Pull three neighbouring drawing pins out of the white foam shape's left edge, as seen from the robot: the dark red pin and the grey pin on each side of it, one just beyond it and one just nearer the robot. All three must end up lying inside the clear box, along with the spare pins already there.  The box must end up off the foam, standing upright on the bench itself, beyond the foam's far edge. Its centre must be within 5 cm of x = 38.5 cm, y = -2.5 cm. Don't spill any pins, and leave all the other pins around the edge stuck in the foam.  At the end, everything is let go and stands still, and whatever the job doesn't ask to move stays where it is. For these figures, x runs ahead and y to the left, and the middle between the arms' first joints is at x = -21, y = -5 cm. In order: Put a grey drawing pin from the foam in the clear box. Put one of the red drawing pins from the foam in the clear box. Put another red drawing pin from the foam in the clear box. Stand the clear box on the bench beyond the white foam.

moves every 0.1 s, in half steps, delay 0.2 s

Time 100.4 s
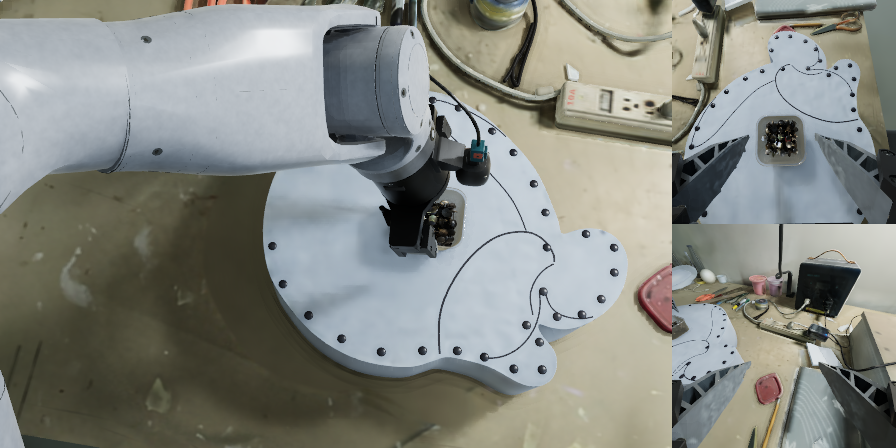C571 R611664295486558580598497519082e598629169 L524677313539592495485501401082e442576286

L494504499497496497500
hold
hold
hold
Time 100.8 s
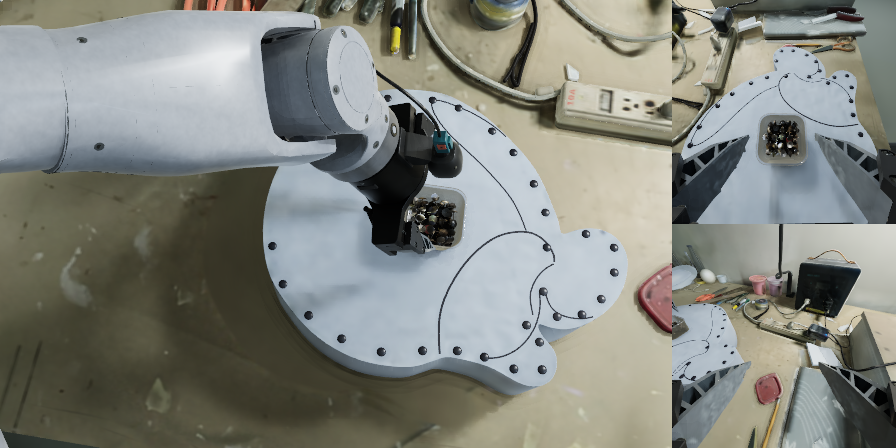C571 R611664295486558580598497519082e598629169 L524678313549587494488500401082e434579287

hold
L500504500500502500500
L502508502500504500500
L504510501500506500500
L502510502
L502510500
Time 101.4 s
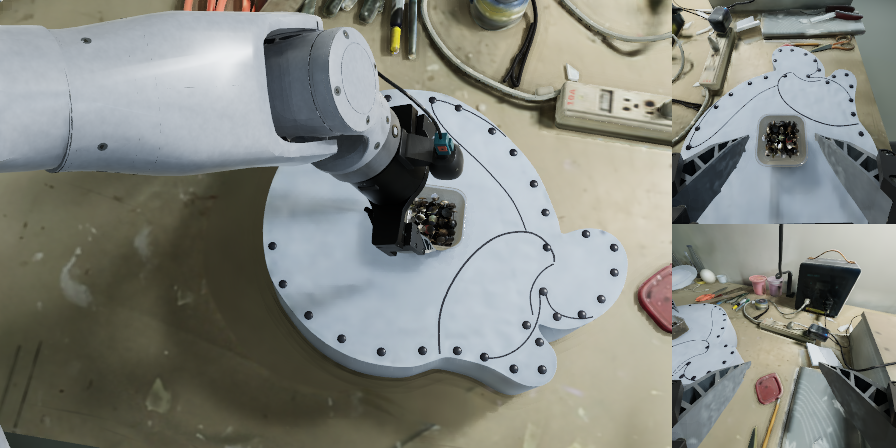C571 R611664295486558580598497519082e598629169 L524678313549587493486500401082e435580287

L504512499
L504512501
L504508501
L504508501
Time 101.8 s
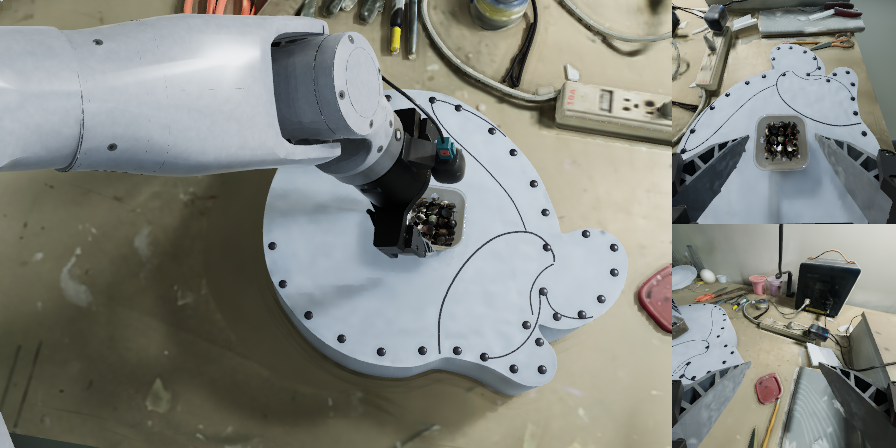C571 R611664295486558580598497519082e598629169 L525680313549587493485500401082e436580288

L506510501
L506510501
L504506501
L504506501
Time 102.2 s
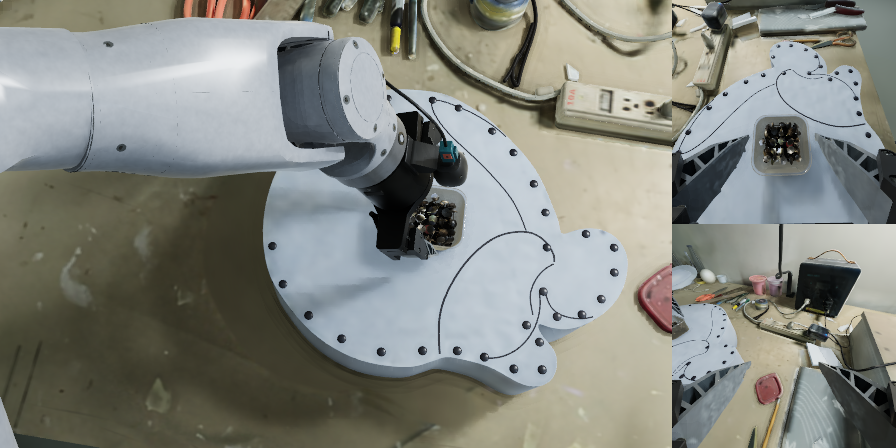C571 R611664295486558580598497519082e598629169 L525682313549587493485500401082e437581289

L506508501
L508510498
L506508499
L504504501
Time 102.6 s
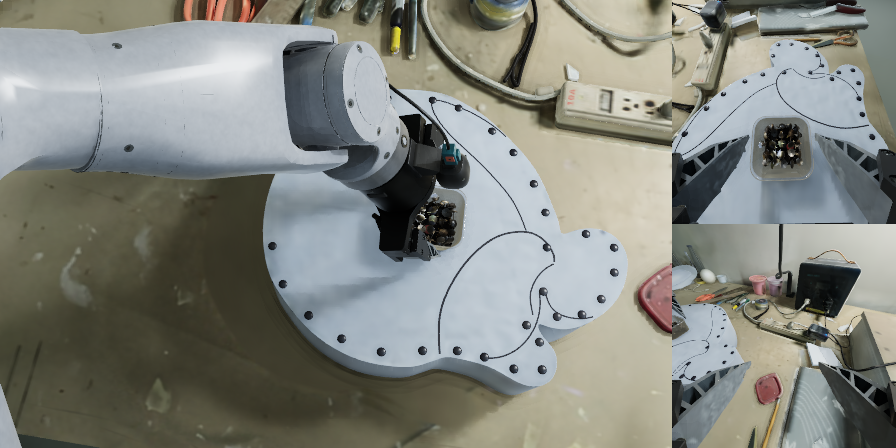C571 R611664295486558580598497519082e598629169 L526683313549587493485500401082e438582289

hold
hold
hold
hold
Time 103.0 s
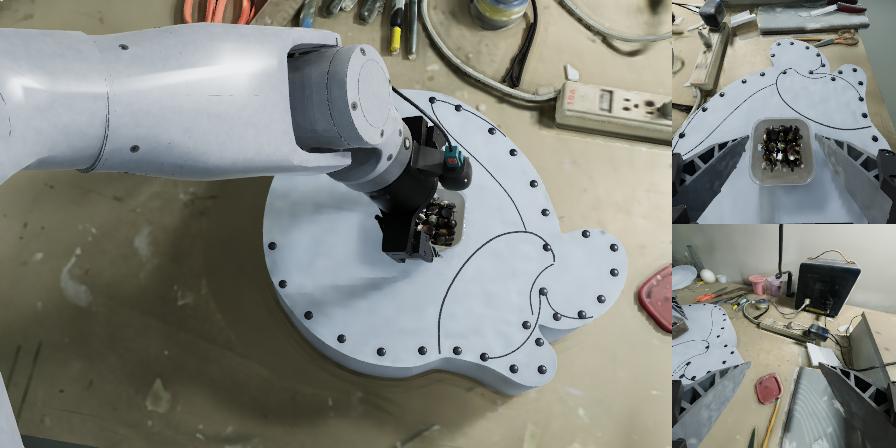C571 R611664295486558580598497519082e598629169 L527684313549587493485500401082e438582290

L500502500500500498494
L500500500500500498494
L498500500500500500488
L498502500500500500488
L498502500500500500488
L498500498500500500488
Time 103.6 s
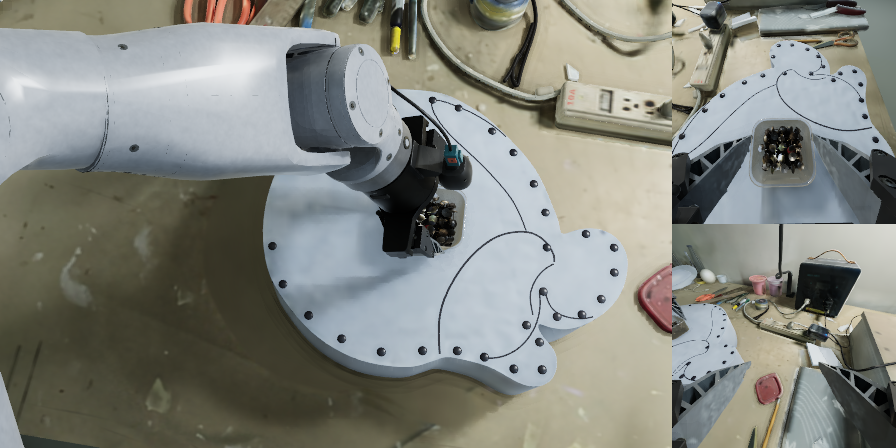C571 R611664295486558580598497519082e598629169 L527684313550586493485500401070e438583290

L500500500500500500494
L500500500500500500494
L500490500500500500494
L500480500500500500504
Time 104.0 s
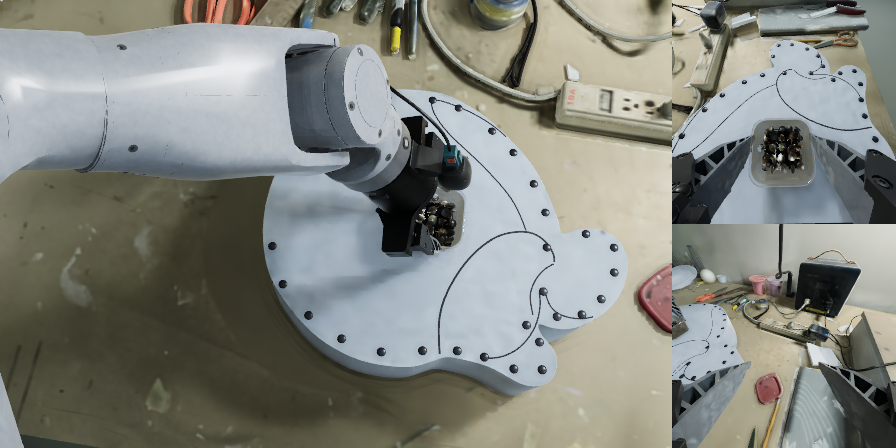C571 R611664295486558580598497519082e598629169 L527684313550586493485500401067e438583290

L500458500
L502440500
L505456503
L505480503
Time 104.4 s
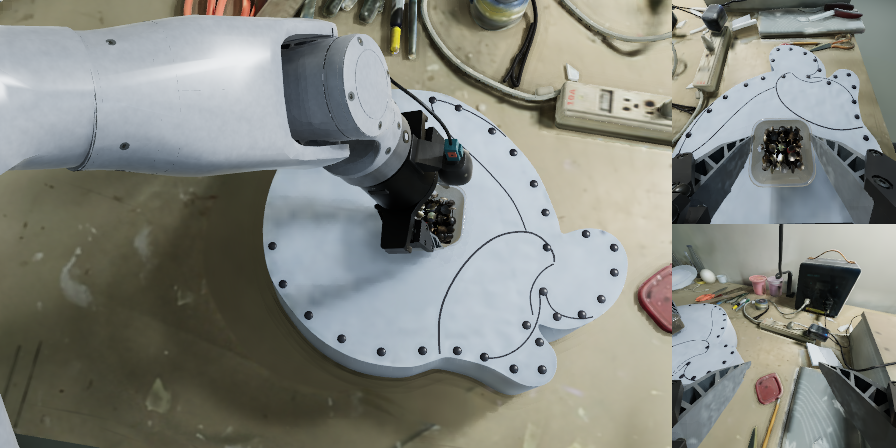C571 R611664295486558580598497519082e598629169 L526679313549587492485499401067e437581288

L502496500
L502496502
L502496502
L502496502
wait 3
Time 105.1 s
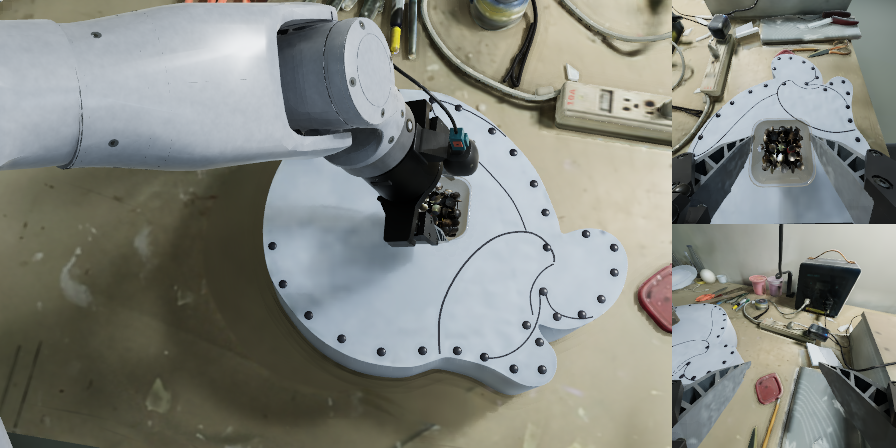C571 R611664295486558580598497519082e598629169 L527675313550587493485500401067e436579287

hold
L497502507498498500500e502500502
L490508527495492503500e509502504
L480518556493484506500e518506508
L469524581491476506500e525512513
L459526599489472507500e532516513
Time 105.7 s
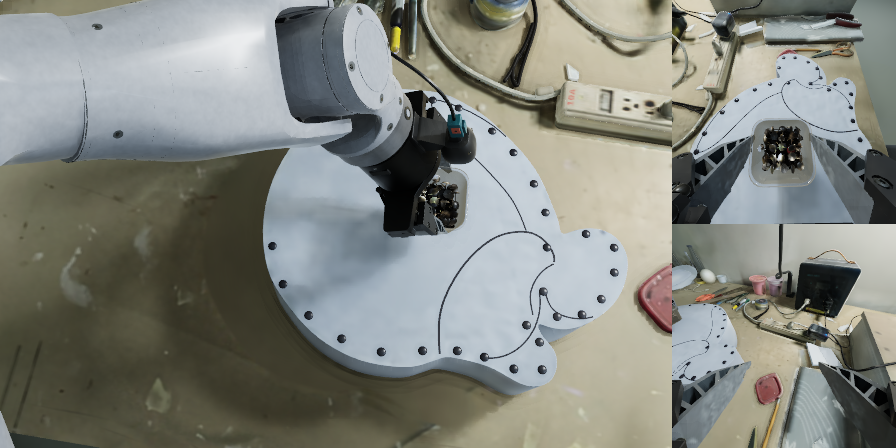C571 R611664295486558580598497519082e598629169 L526676317549587492489497401067e438579287

L451520618491470506500e538518516
L447512629495470505500e540522516
L448498633500472502500e542522515
L453486627504474501500e542524513
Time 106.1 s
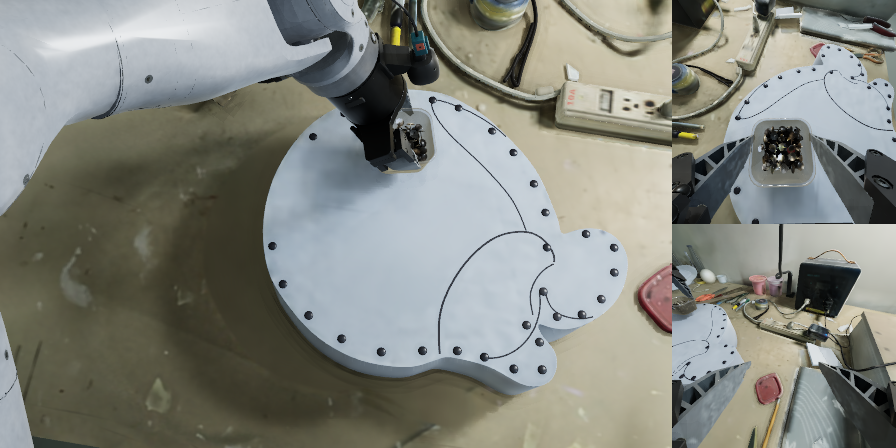C571 R611664295486558580598497519082e598629169 L518679337547588495509489401067e444582290

L457474620509480502500e541524511
L468462605513486501500e539524510
L481456588515492501500e534520507
L491458568512496499500e530518506
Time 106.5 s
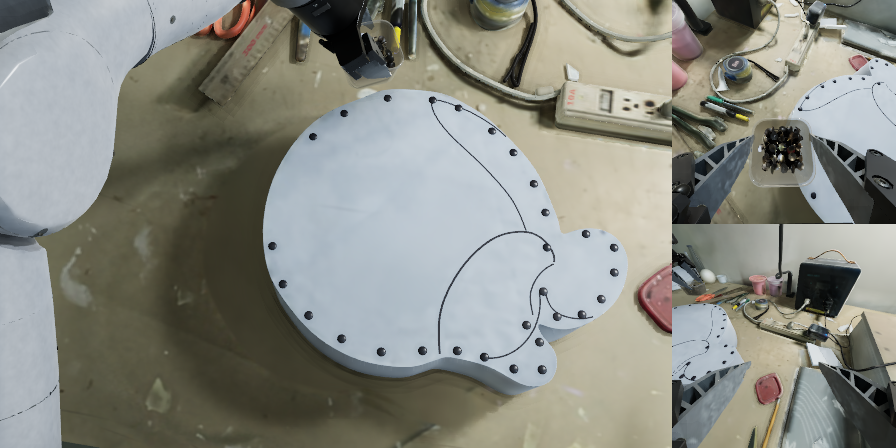C571 R611664295486558580598497519082e598629169 L509674362548588505526492404067e452586292

L496468548510498500500e523516503
L498482527507500503500e513508501
L500494508e504504501
L498502502
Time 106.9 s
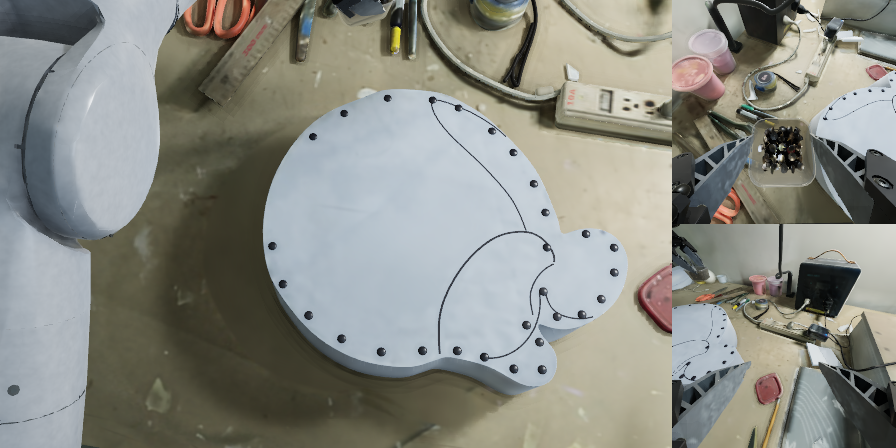C571 R611664295486558580598497519082e598629169 L508665374548586514529499404067e457589293

L498504500
L498504500
L498504498
L498504498
